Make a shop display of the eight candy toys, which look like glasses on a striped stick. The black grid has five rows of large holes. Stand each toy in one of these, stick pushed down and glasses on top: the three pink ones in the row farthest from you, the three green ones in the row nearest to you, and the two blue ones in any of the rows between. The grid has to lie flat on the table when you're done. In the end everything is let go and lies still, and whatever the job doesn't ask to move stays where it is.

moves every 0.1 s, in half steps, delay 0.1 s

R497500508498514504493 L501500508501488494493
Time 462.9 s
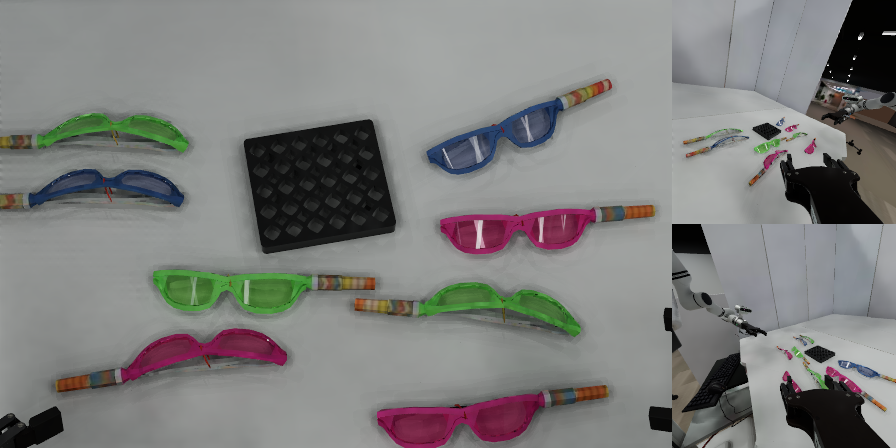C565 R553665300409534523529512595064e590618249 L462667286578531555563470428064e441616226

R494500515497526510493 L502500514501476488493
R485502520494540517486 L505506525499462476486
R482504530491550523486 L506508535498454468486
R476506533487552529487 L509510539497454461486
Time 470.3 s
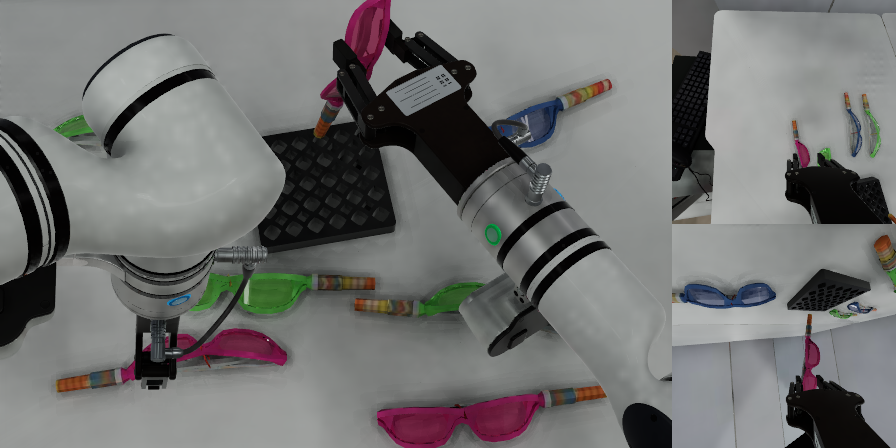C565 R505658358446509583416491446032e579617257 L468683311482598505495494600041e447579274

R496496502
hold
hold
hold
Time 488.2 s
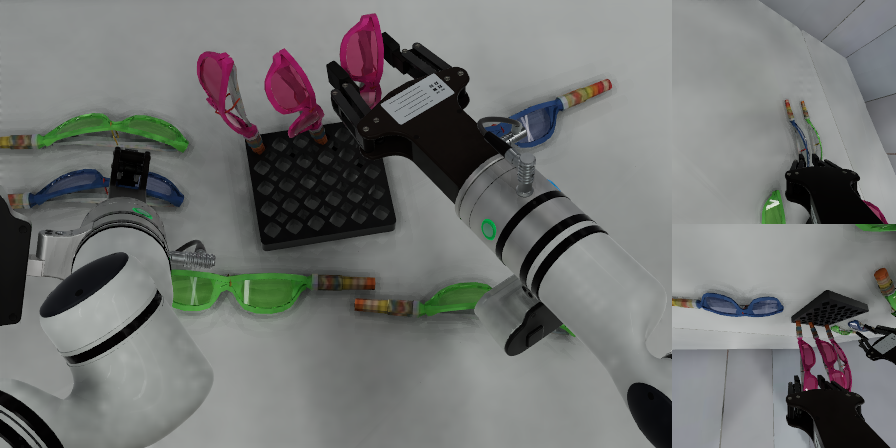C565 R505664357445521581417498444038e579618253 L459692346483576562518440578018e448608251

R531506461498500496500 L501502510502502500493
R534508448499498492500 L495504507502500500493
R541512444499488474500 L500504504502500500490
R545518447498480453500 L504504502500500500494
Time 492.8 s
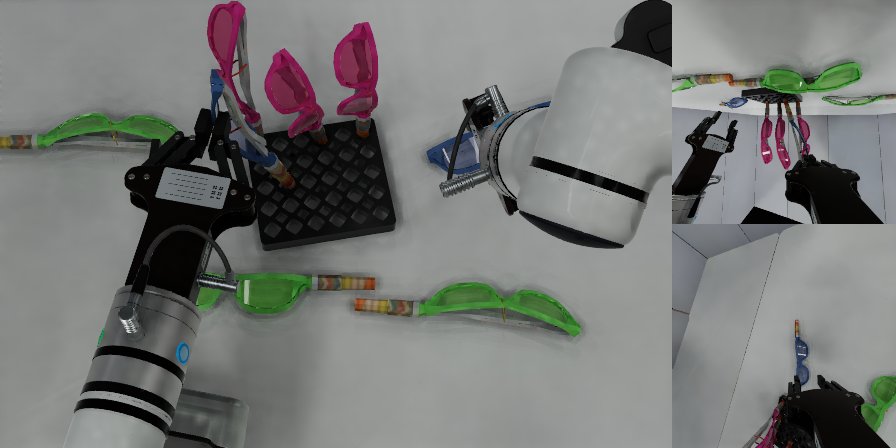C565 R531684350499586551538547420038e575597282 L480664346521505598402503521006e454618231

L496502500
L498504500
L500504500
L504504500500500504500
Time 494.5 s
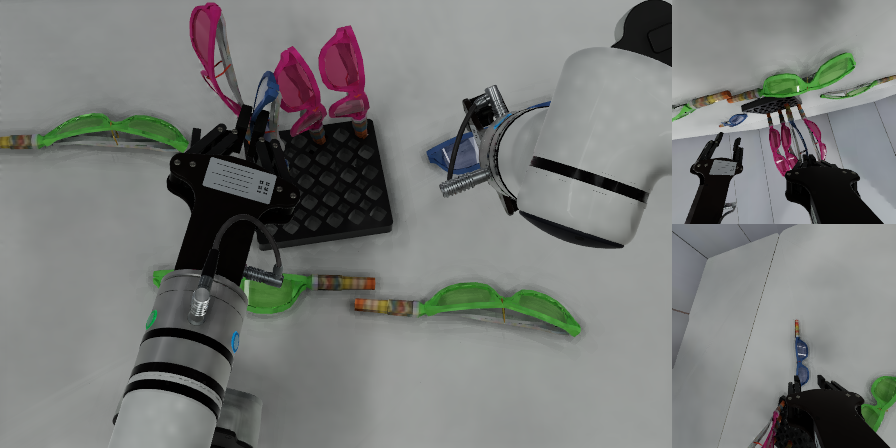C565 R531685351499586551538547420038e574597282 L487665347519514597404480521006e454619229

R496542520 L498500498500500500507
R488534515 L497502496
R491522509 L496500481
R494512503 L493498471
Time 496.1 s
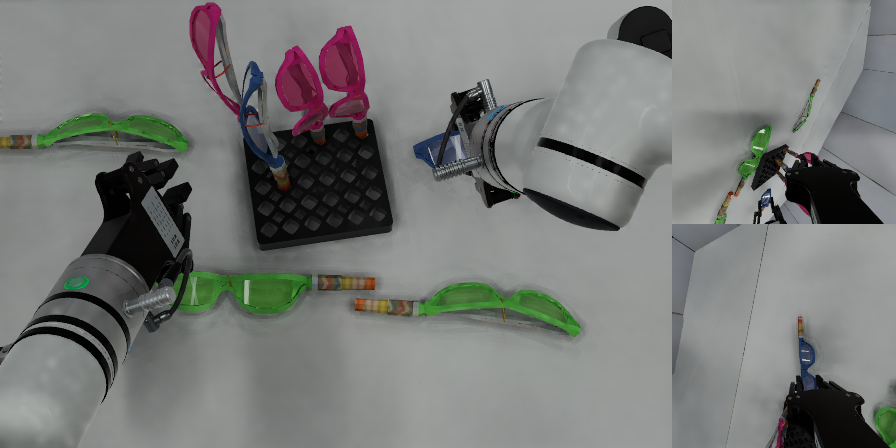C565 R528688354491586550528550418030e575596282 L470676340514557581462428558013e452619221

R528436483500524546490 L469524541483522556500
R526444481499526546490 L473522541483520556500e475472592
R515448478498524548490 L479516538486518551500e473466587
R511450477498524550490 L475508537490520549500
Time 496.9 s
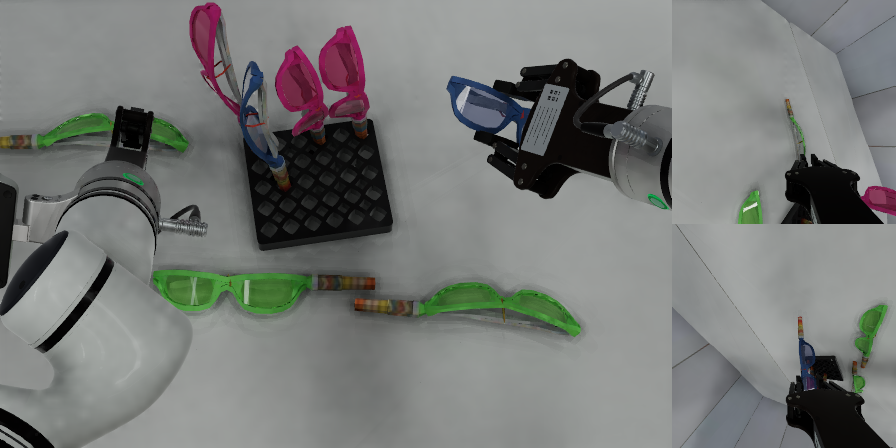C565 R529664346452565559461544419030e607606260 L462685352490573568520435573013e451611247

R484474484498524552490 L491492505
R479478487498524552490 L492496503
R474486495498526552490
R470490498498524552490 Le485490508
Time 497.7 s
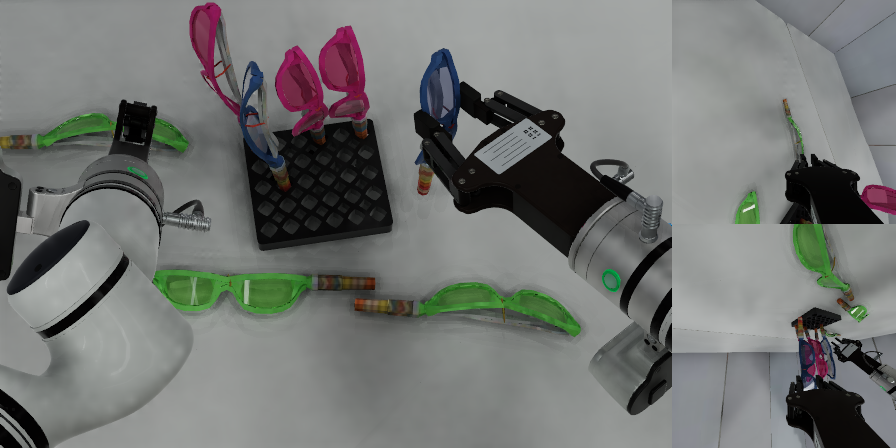C565 R518659345441525577420494441030e600616244 L461685353489573568522435573013e447608251

R462500518502512532490
R470496515504508521490 Le484488512
R483494508503504510490 Le487488510
R490498501 L498496504
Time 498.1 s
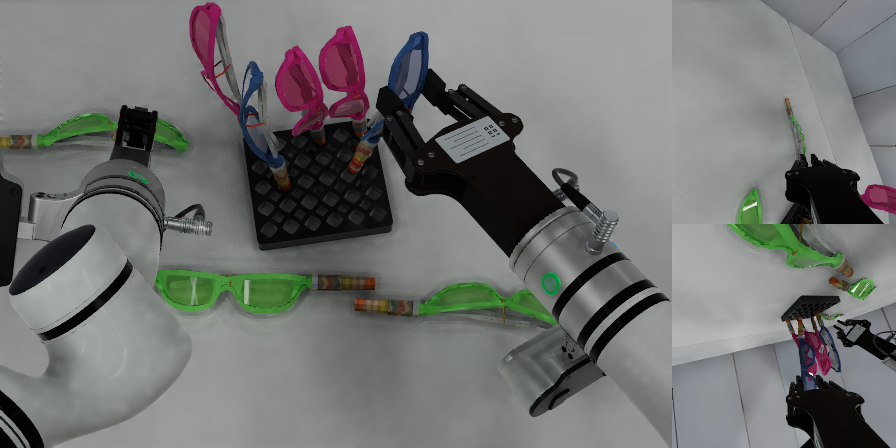C565 R512659348445513582418477448030e591618249 L461685352489573568521435573013e446607251

hold
L504502498
L504502498
hold
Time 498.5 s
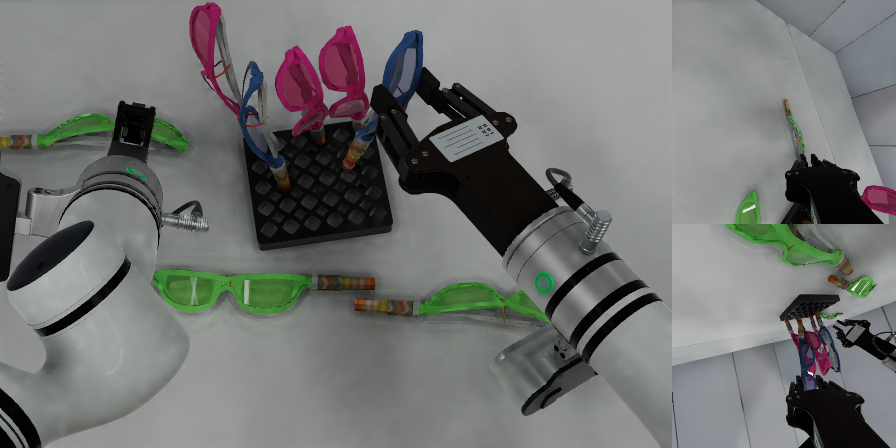C565 R512659349445512582418477448030e590618250 L461685352489573568521435573013e445607252

hold
hold
hold
R497508494
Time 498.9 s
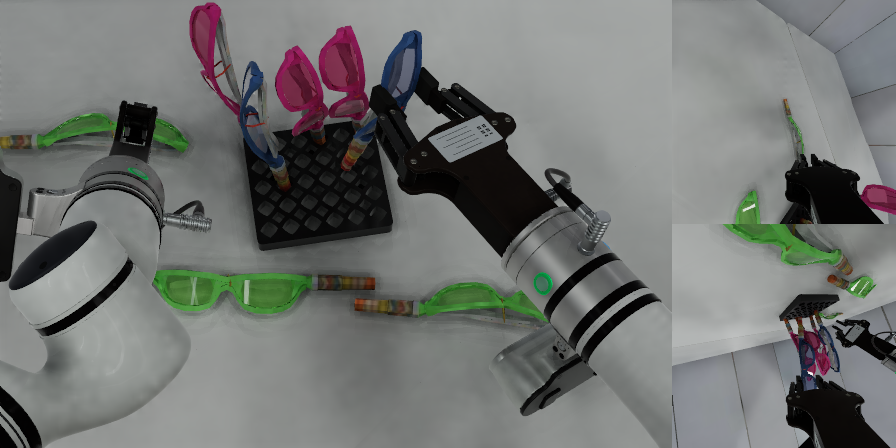C565 R512659349445512582418477448030e589618250 L461685352489573568521435573013e445607252

R497516488502502500490
R497516492
R498510498
R502504502
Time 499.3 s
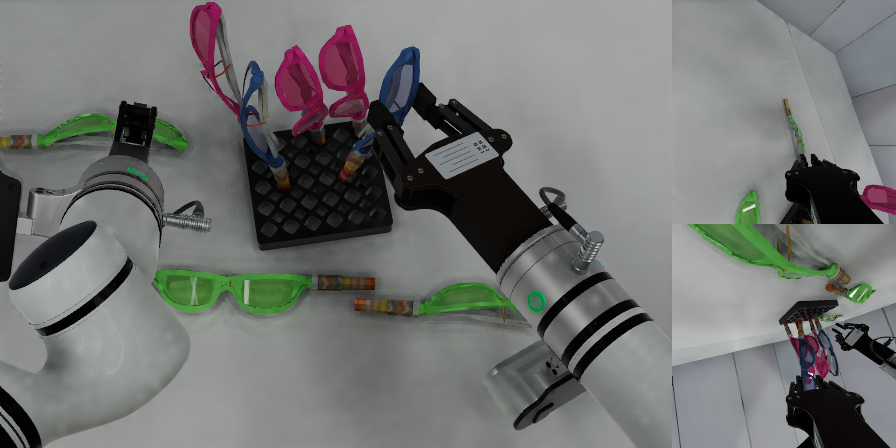C565 R511662347445511583417477449030e587619249 L461685352489573568521435573013e445607252

R504504500
R506504501
R510506501e510494513
R510506501e510494515
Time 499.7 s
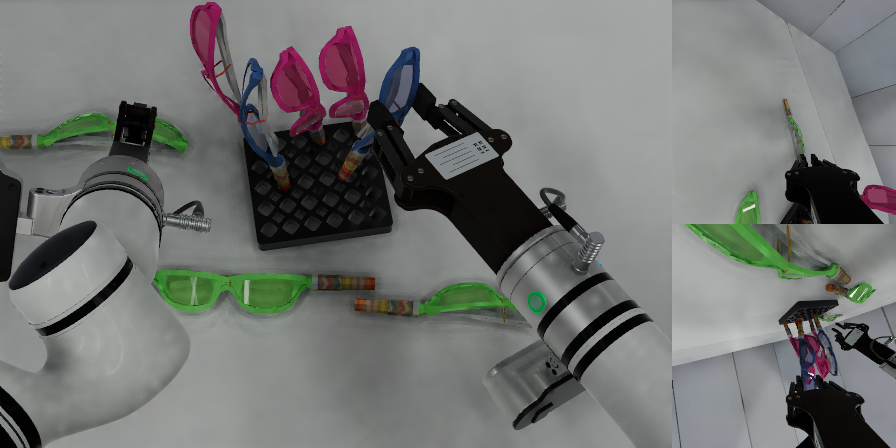C565 R511662347445510583418477448030e587618250 L461685352489573568521435573013e445607252

R509506505
R506508503500500496490
R500506502
R484504498502500484490
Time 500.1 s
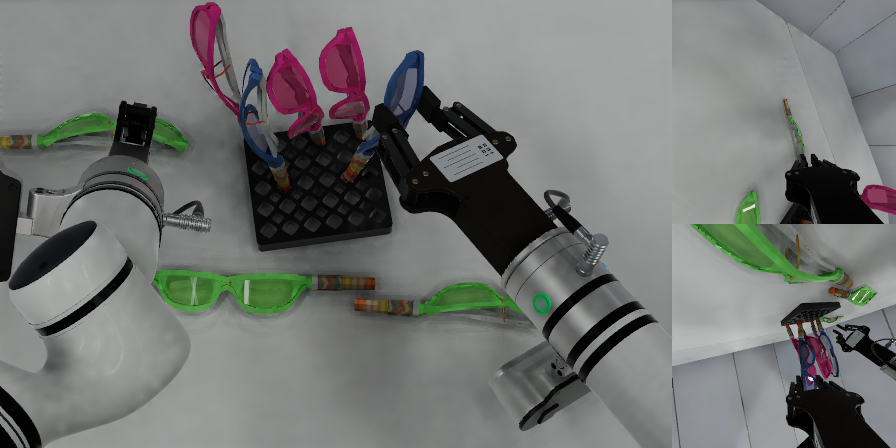C565 R512663347445511583417478448030e588618251 L461685352489573568521435573013e445607252

R466502496504500470490
R463504492501502474490
R465510490501502476490
R479510493497500488490
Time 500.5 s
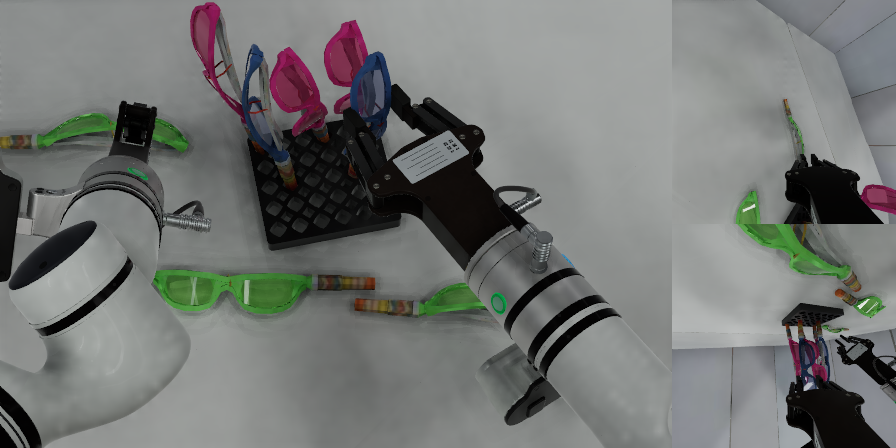C565 R507663347448519584415498448030e585620247 L461685352489573568521435573013e445607252

R491506495e499498508
R504504500e507496513
R505500505
R504502502
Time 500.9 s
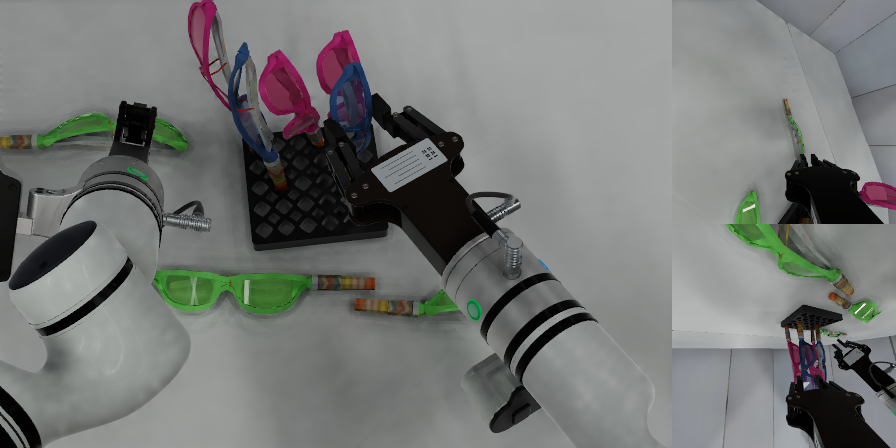C565 R504664346449521583415500447030e582620246 L461685352489573568521435573013e445607252

R504502502
hold
hold
hold
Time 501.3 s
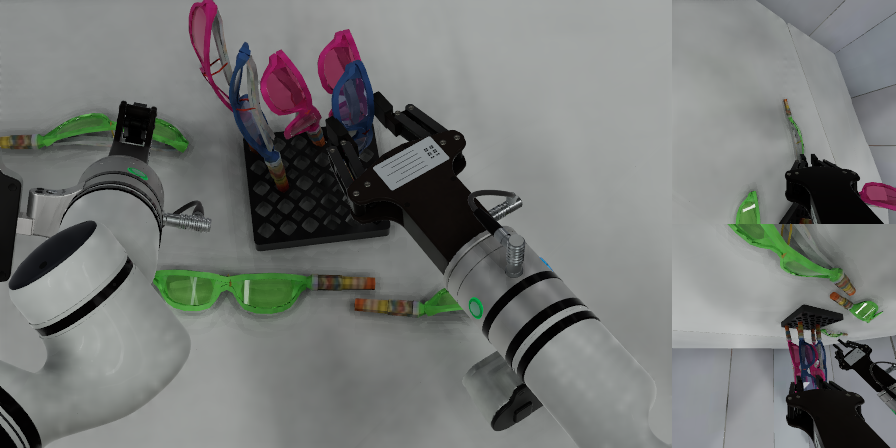C565 R504664346449521583415500448030e583620246 L461685352489573568521435573013e445607252

hold
hold
R500500500500500500514 L494518515
R500500500500500500509 L490536531500502500500
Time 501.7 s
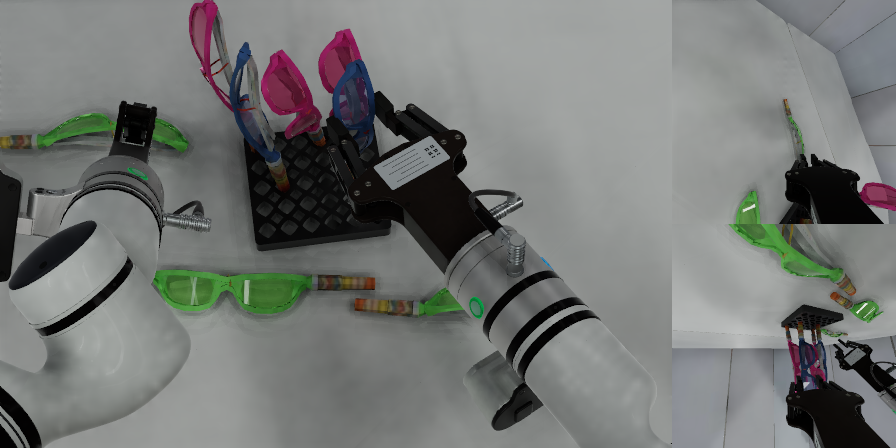C565 R505664346449521583415500448031e583620246 L461686353488573568521435573013e446606253

R500500498500500500506 L500534532
R500500496 L511524529
R508498485 L514514520
R515496476e526500487 L513506512
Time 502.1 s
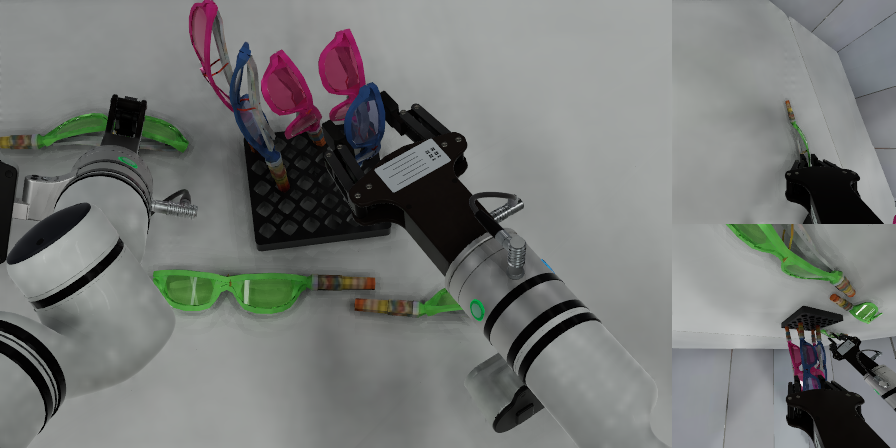C565 R505664345449521583415500448038e584620246 L458692358488573568522436573013e453604259

R528498467495496509500e558490501 L511504507500502498495
R542496467488490519500 L507506505500500498495
R551496478473496525500 L507506505500500500495
R548494488460506529500 L508506503
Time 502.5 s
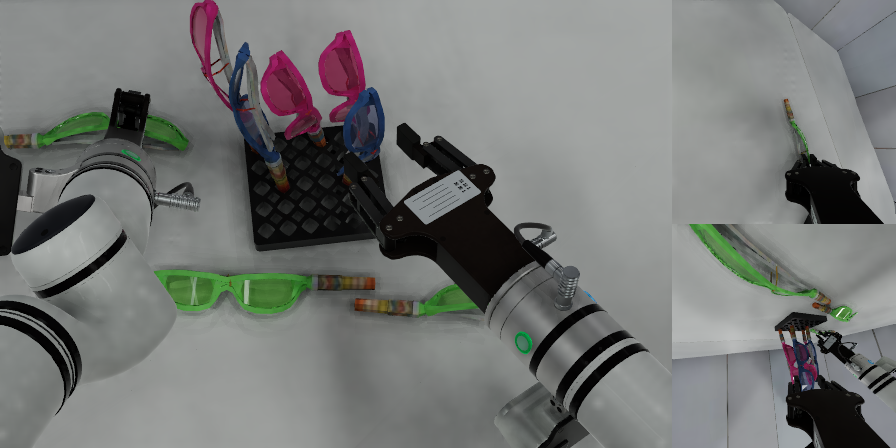C565 R510663338443522579418486445038e594618244 L458693360489572568522435573008e456602261

R536494488452508531500 L508504499e501494506
R532498488450508530500 L509504495
R526498485446510532500 L505502495
R522500486443512523500e398528441 L504500497
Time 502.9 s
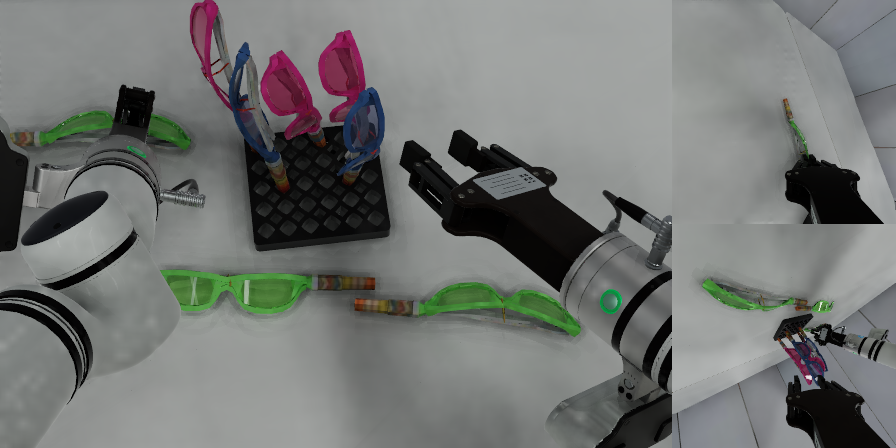C565 R518661337440533573423451459038e597618236 L459693361489572568522435573006e457601262

R533510494440518513500e410520479 L499476488501498488500
R527514493442520511500 L500454480505494478500
R513504495449520508500 L484440466508486465500
R514502500453524504500 L485432458510482451500
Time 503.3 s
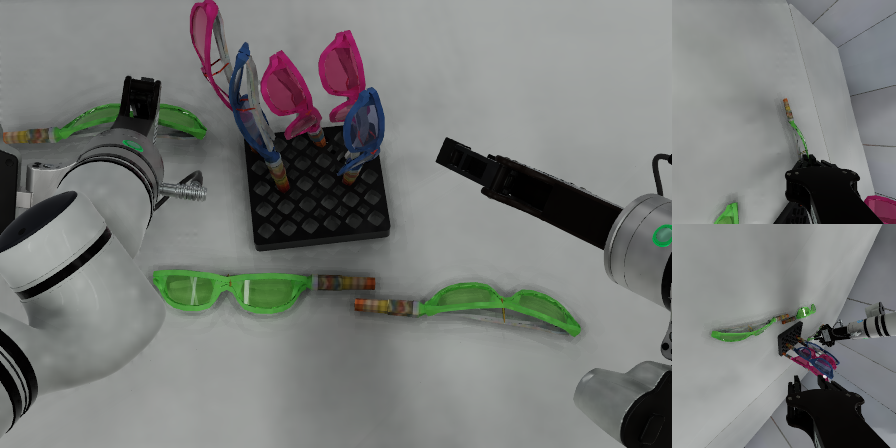C565 R524663336445555562428431497038e583622233 L463685359497571570512431571006e445603256

R517508496456530501500e493496558 L494430453513482445500e405504420
R521510496458534497500 L496438449511482445500e425504417
R521512494461534493500 L506446448512484447500
R517514492460536495500e482484566 L512448451513482445500
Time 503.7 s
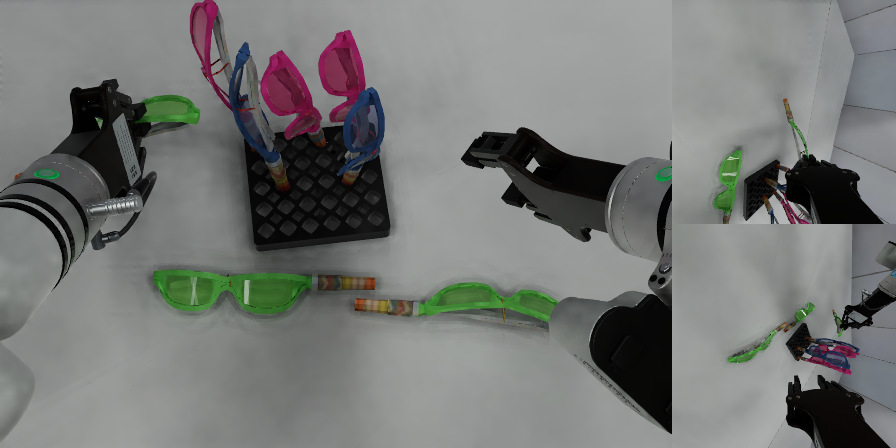C565 R529666335458575552434436539038e580621244 L464670350515562577475427564006e428605240

R516518488462538495500e482482562 L522458450511484445500e490520412
R524520489463540493500 L524460454513482445500
R520522484462540495500 L529468459513482445500
R516522482464542498500 L539474462513484443500e534524434
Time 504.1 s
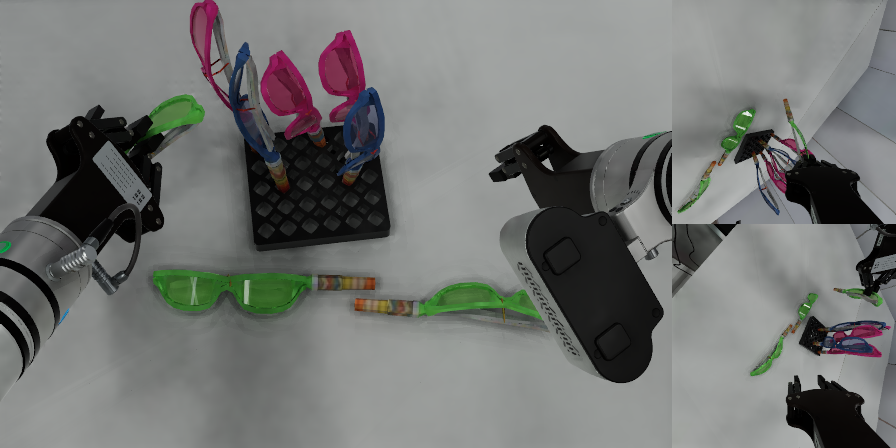C565 R534671332474589537450455574038e575617256 L469661341527546585441439552006e428610222

R515526478464542502500e490476547 L544480473513484443500
R517528476464542502500e502474547 L543488479513482441500
R525528479464542502500 L550494490513482441500
R521528478463542506500 L553500498513484443500
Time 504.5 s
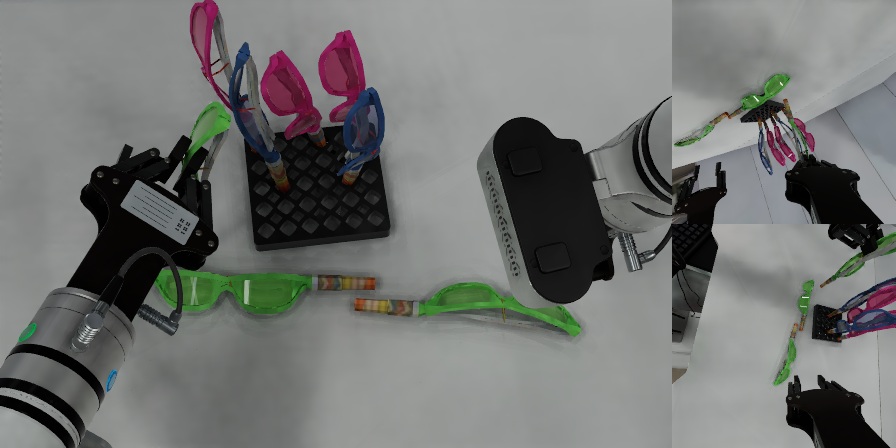C565 R538677327483597518479479596038e572612265 L478658336532524592415465539006e436615214

R512526481467538508500 L551504510514486449500e580526526
R510522485471532507500 L550504518513488455500e583522544
R505520489479522506500e517480526 L550502518510492467500
R505518493487516505500e520486519 L538498519509494475500
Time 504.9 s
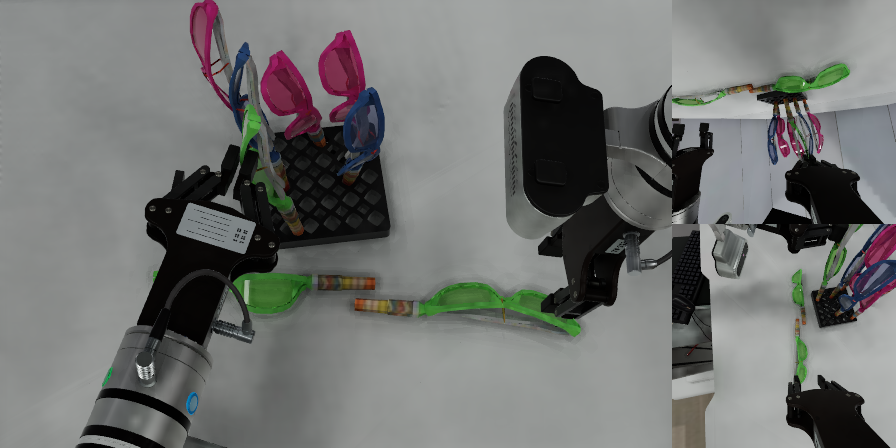C565 R541683322480598499506502600038e572607272 L486661337527507596404494528005e450619219

R506510499494510501500 L519494510505496489500
R504504502 L509492505
L504494502
hold
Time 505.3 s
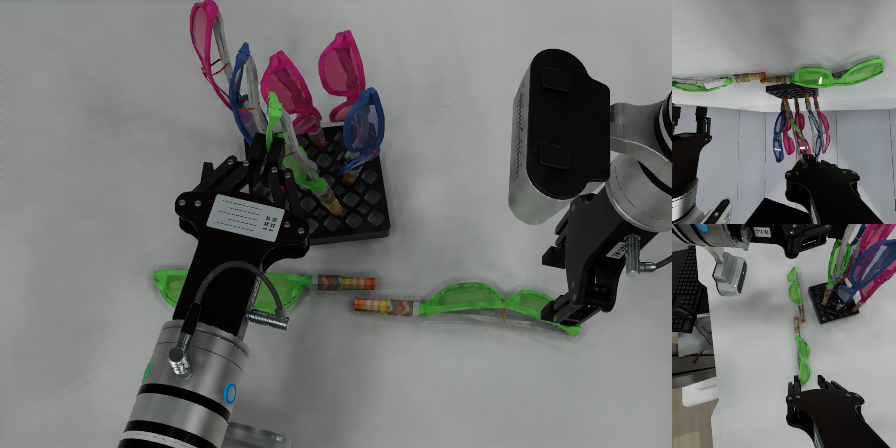C565 R541685321479598496512507599038e574606274 L490660339525502597403501525005e454619225

hold
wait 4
L498512498498500498500
L495524493
L497522496
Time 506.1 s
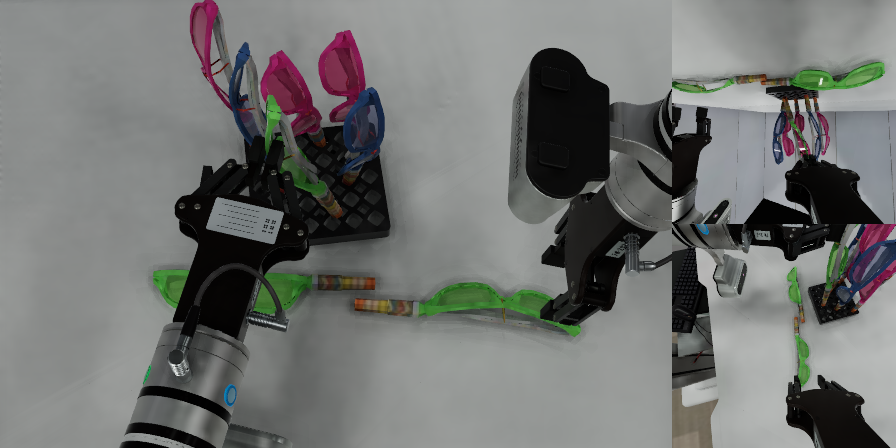C565 R541685321479598496512507599038e574606274 L489662339525503597403502525005e454619226

L500510502
L500504502
L496500500
L494502497
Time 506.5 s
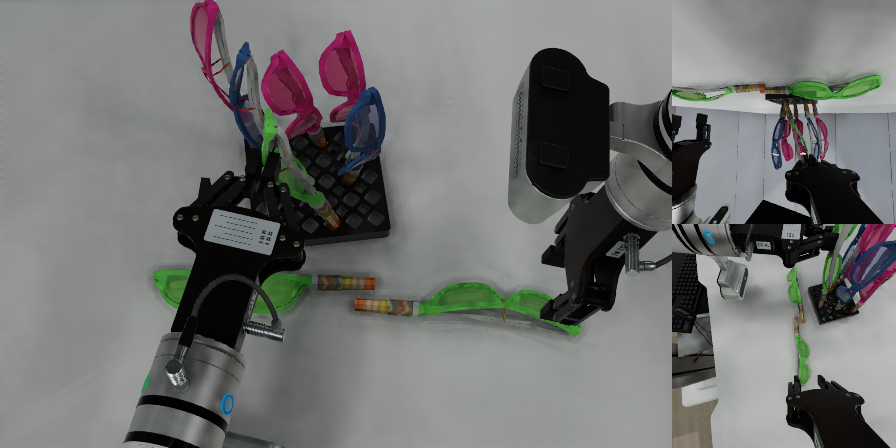C565 R541685321479598496512507599038e574606274 L489664338525503597403502525005e455618230

L492502499
L492504499
L496504500
L500504500
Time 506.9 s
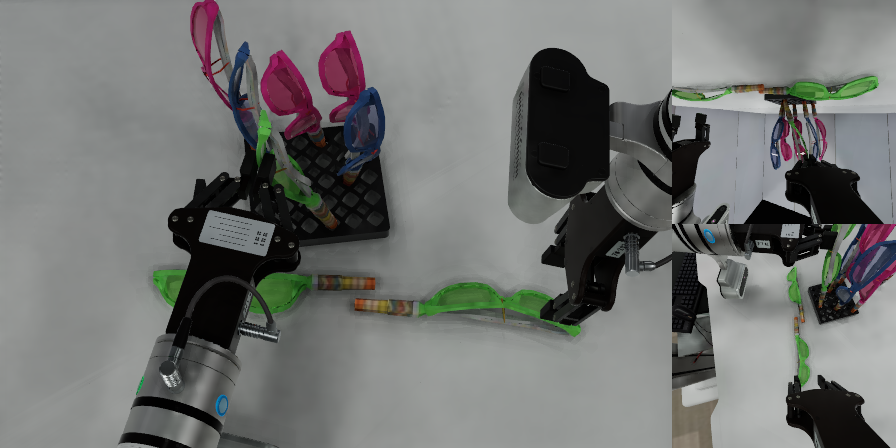C565 R541685321479598496512507599038e574606274 L488665338525503597403502525005e454618230

L506504501500500502500
L522500503498500516500
L534498504495500528500
L532502502493498527500
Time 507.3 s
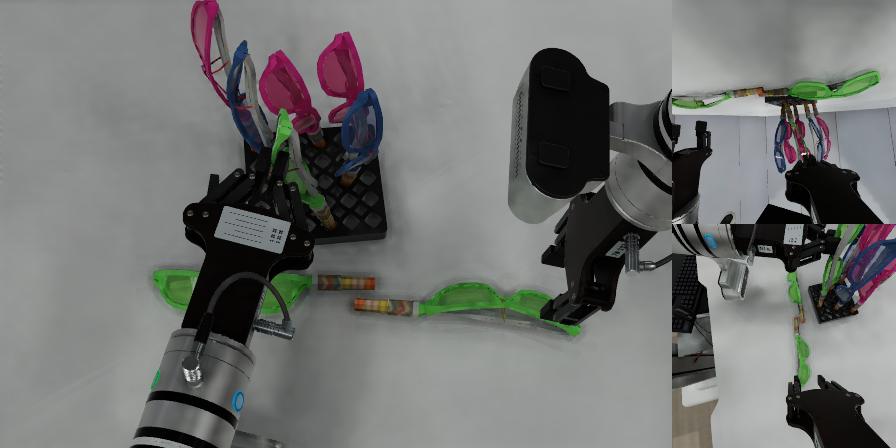C565 R541685321479598496512507599038e574606274 L492664339525505597404493526005e454618229

L522508501495498526500e501502490
L516508500497500512500e500500504
L506506501
hold
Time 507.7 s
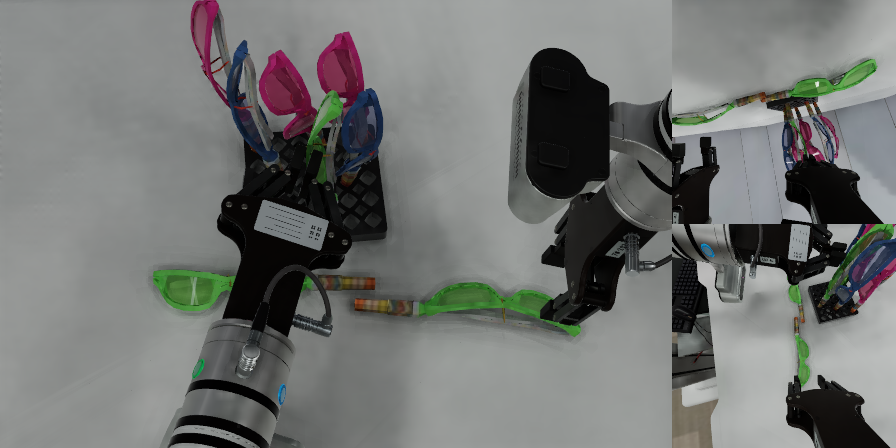C565 R541685321479598496512507599038e574606274 L496665339523511597405481525005e454619227

hold
hold
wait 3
R492524499 L500500500500500500509
R486550500 L500500500500500500509
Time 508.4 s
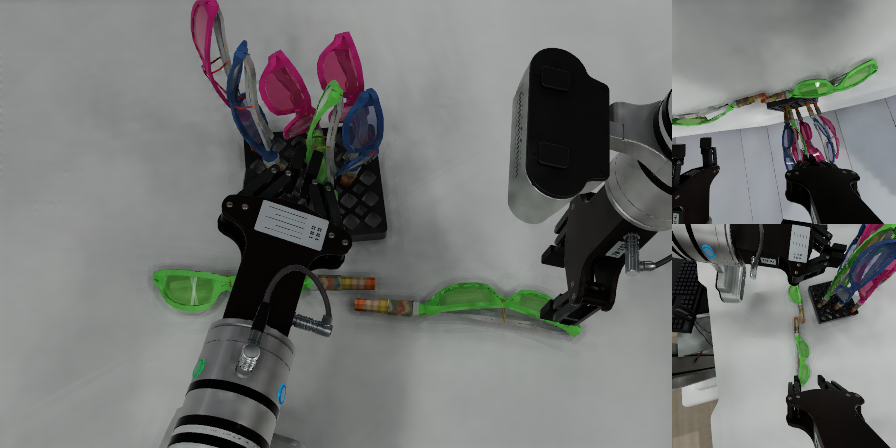C565 R541686322479598496512507599038e574606274 L496666339523512597405481525006e454619227

R486550496 L500500498500500500507
R490538499 L498500496
R494524499 L496500483
R496514498 L491498471
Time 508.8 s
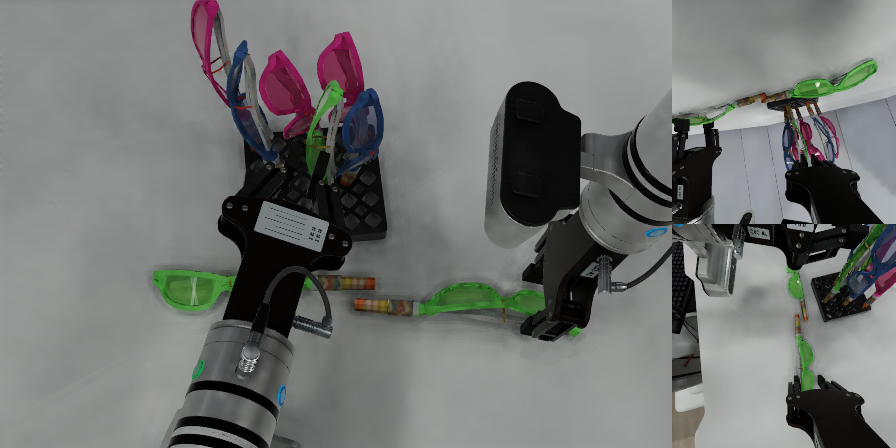C565 R539695322479598496512507599038e572605275 L496665339524511596405481526013e453619227

R496506498500500502495 L488508466491504493500e452494476
R498504498500500502495e512498503 L484516466482510484500e431488484
R498504498e513496506 L475522473467506474500
R504502500 L475524477458500467500
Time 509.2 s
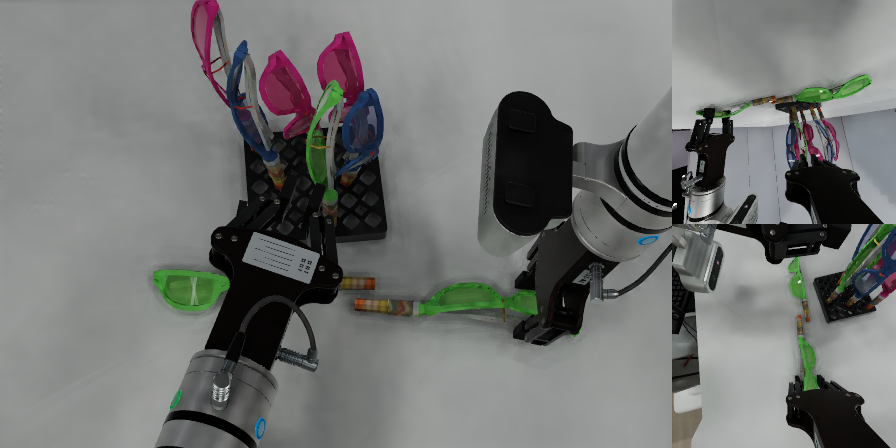C565 R538696321478597496511507599035e572605275 L495667332529518594405493531013e446618222

R504502498500500500493 L480524480454496464500
R502504498498500500493 L480526483450494466500
R500502498498500500486 L484522484448492466500
R500502498500500500486 L493526477444490461500e580514487
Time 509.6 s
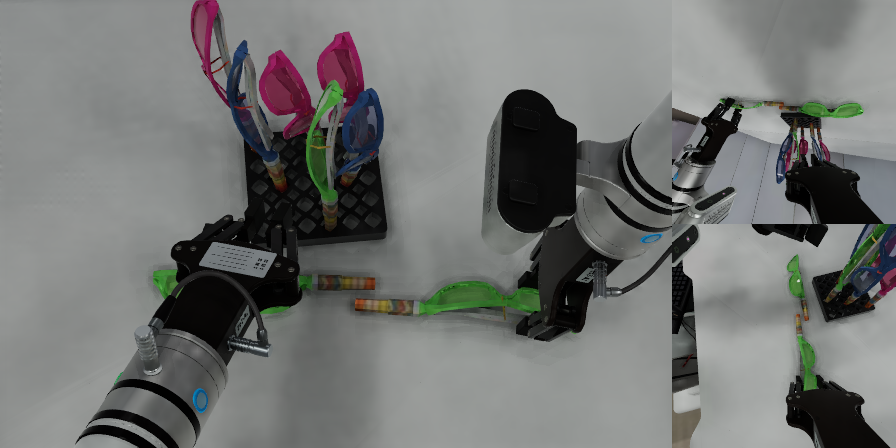C565 R539696321478597496512507599031e573605275 L490671330534540585406525525013e446618213

R500480498506494497486 L488530480445488473526
R500458498513488493493 L483520490450490480526
R496450500528476487493e531532461 L484512496454486480516
R498452500541466481493e536534454 L483514494452484482500e463490572
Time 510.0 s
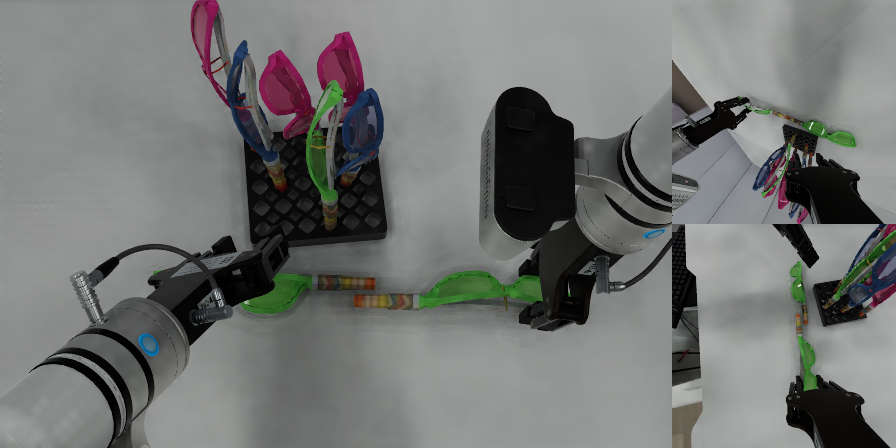C565 R538690322482598503505498600031e575608271 L486677326537564568414551498037e454620217

R496454500543462481490 L482510496451478486500e457486575
R500458504543464479490 L470510498455474493500
R493458505543464479490 L472508499458470495500
R491458507545464481490e539506480 L476508497458464495500e482474570
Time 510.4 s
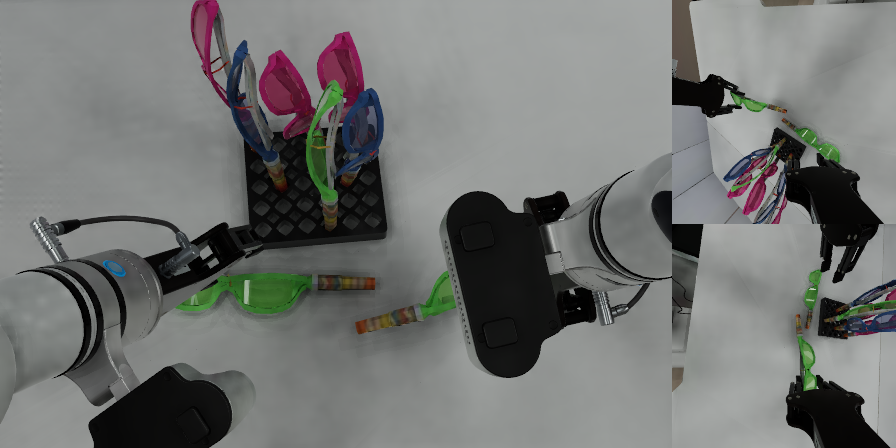C565 R536680323492595532474467591031e581614262 L481680325533581549425554462038e449617232

R488460513545464481490e543498491 L478504497462460497500e480472564
R496460520545464477490 L470502498468458500500
R489460521547464477490 L474502499470454498500
R483462520545464479490 L480502498472452499500
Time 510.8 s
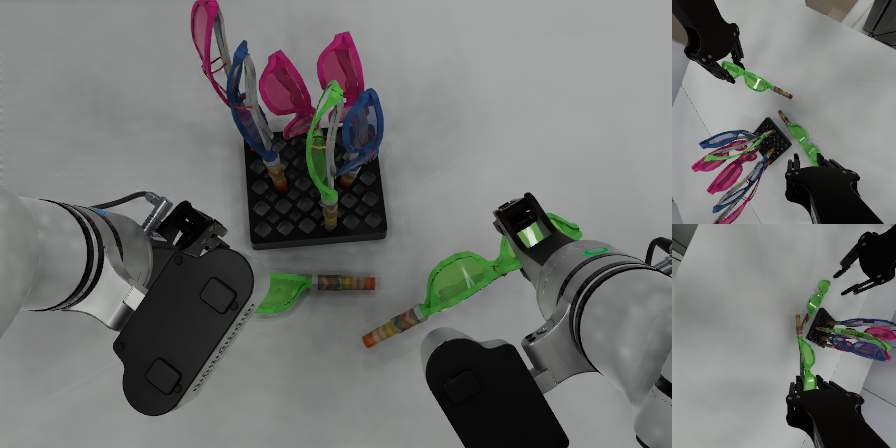C565 R533671325492580559446447565031e588615259 L475681324523591534446541426038e448612244

R485464524545464479490 L492502497474452497500e499474544
R483466524547462479490 L494504497475452493500e493472541
R481470524547462479490 L488504501477460489500
R481476526545464477490 L496504502479466487500
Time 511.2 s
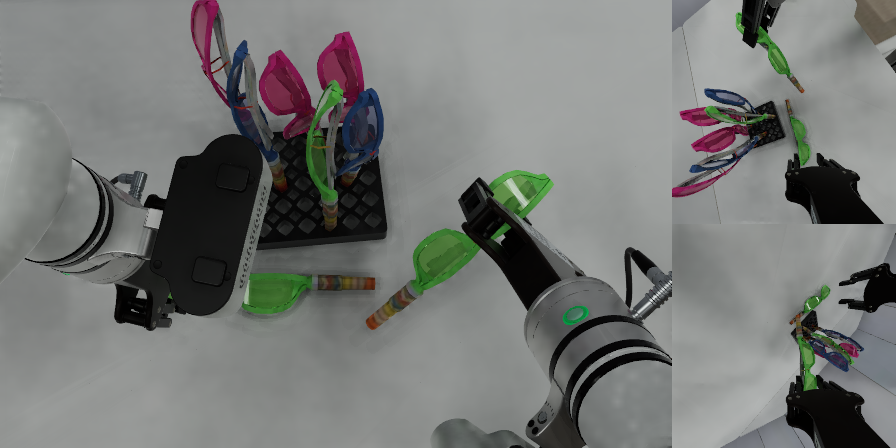C565 R527663329482558579424440527031e595614257 L472683323517596522480525405038e449607253

R476480529545462477490 L504508500485474488500
R474482529547462477490 L506510503489482491500
R472486531547462475490e516500486 L502508502495492495500e488486513
R468490528547460475490e508504485 L502500504e485490506
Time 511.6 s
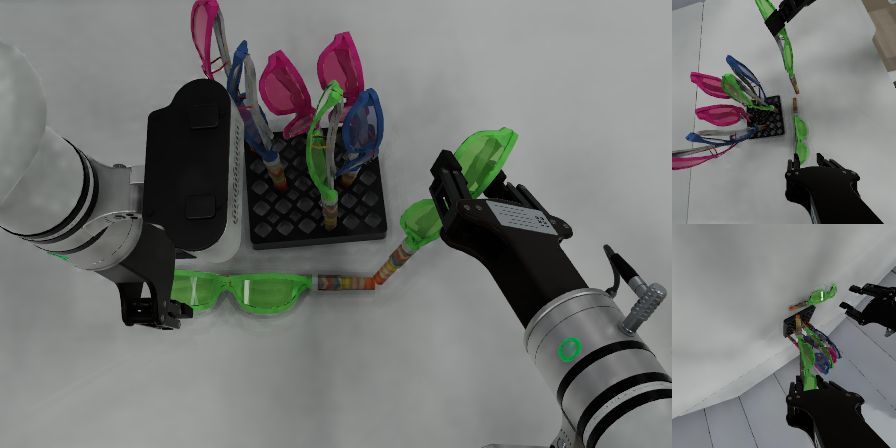C565 R521659334466533588414451486031e599612258 L473685323521597515498516401038e449604258

R473504521541466479490
R473506521537468480490
R474498519528476485490
R480498516522482488490e486506502
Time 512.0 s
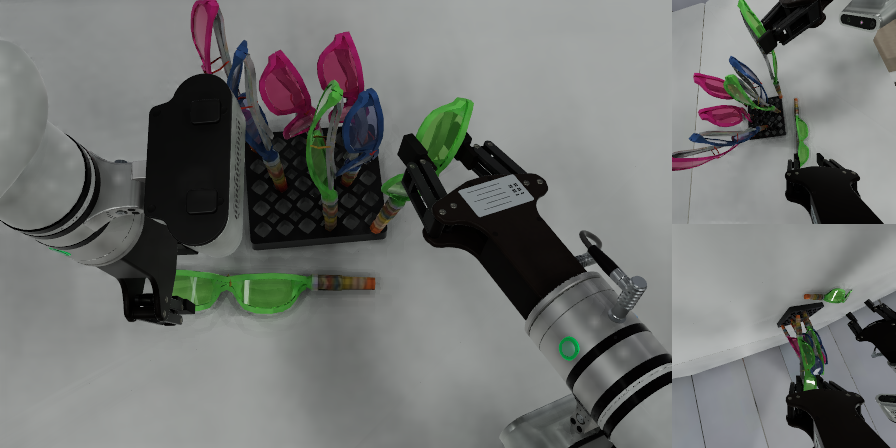C565 R516659339449515585416470455031e598612258 L473685323521597515498516401038e448602258

R487500507511490495490e493508489
R500508500503498494490
hold
hold
